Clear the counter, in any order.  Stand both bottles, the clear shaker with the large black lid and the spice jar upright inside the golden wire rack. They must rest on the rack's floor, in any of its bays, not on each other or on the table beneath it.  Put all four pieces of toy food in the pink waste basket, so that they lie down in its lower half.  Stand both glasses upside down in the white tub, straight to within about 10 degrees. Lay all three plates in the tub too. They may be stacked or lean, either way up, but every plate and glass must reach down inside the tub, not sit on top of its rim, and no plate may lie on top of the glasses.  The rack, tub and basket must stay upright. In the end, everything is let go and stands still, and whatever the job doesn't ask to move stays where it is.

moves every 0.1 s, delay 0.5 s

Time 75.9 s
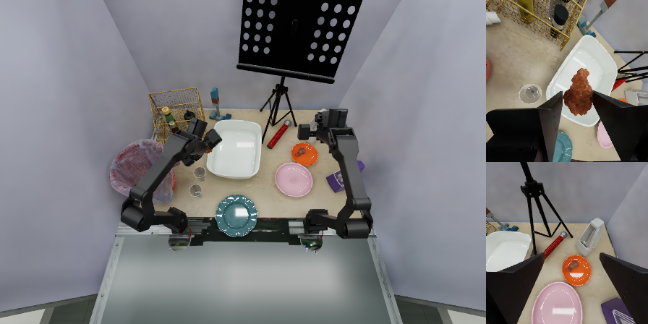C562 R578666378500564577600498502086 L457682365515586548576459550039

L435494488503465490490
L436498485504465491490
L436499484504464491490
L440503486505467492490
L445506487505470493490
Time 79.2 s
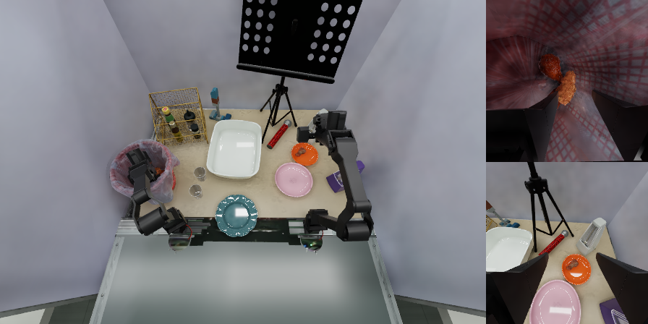C562 R577667376499564577600495505075 L382719355472583549456444570053

R469522464503470485507 L505439498506501503500
R471522463504471486500 L511450499513503507500
R473521462505471486500 L515457499518505511500
R474521462506470486500 L513473499516504509500
R473521462507468487500 L510482499513503507500
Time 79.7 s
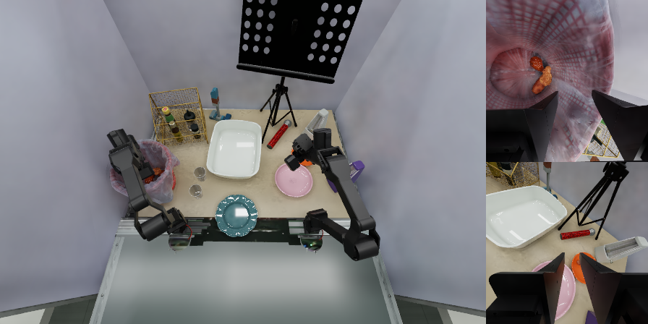C562 R557679358474568569573467560028 L382685355471582549457443570053

R474522462508467488500 L505494499506502503500
R474521462509467488500 L502498500
R474521461509467489500
R476521461510467489500
R479521462511467490500
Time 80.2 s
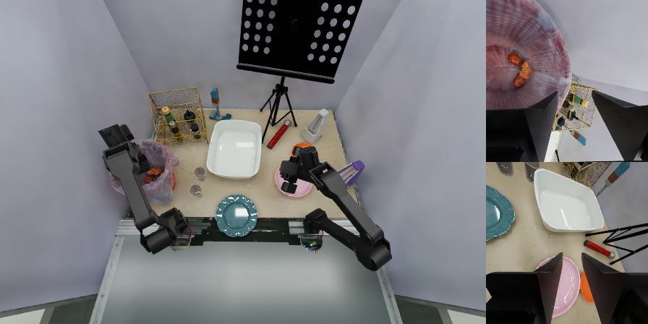C562 R543690340457572555523449583029 L387663354465565567469424557053

R481521461511467491500
R484520462511468492500
R484520461511467492500
R485519463511470493500
R486518466510472495500
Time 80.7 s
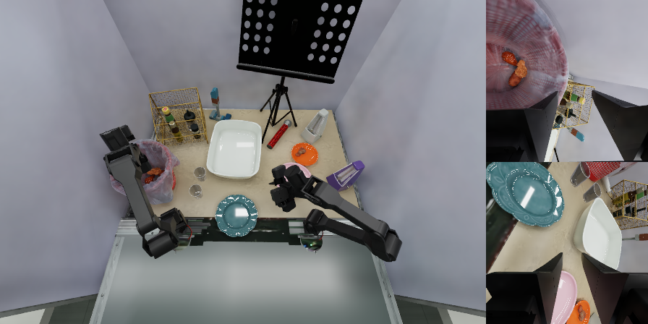C562 R531700321444574537464438570029 L388662354465562570471421554053

R490513475507479497500
R494510483505486498500
R497504492503493499500
R499502497
hold
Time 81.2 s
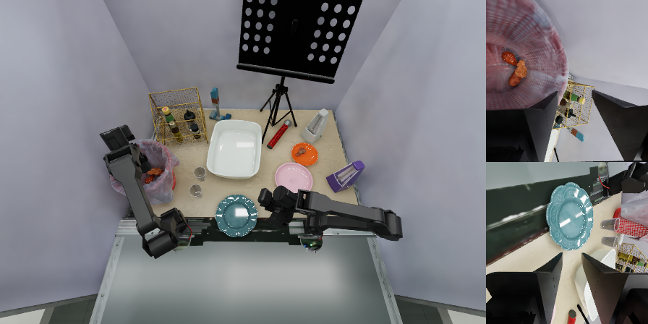C562 R522710303439577518428436527029 L388662354465562570471421554053

hold
hold
R500522499
R499543499
R493545500
